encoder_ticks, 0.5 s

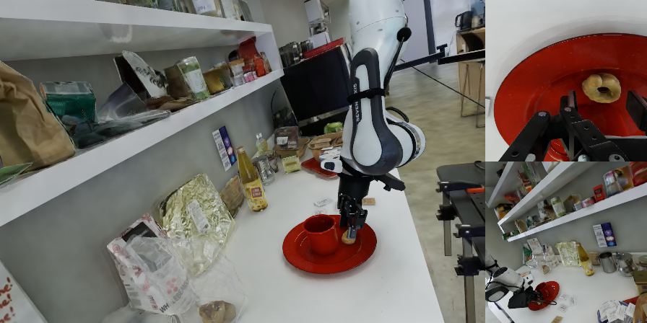R joints -25 33 32 -151 31 200 -56, 458 48 38, 29 13 -95, -42 91 -1, 52. Camera 332 716 525, 47 -83 -29, -87 -38 -31
1768,2421,2412,332,2402,4321,1412,52

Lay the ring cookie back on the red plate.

1415,2139,2776,186,2400,4150,1482,53
